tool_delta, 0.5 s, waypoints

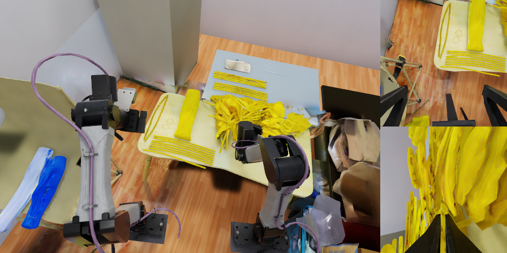R 332 854 502, 58 39 72, -12 91 -40, 5. L -189 603 378, 7 87 48, 99 0 -14, 90. Camera 919, 2 86 51, 100 -2 0

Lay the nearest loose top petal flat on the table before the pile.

R500495500502500501499 L500500500
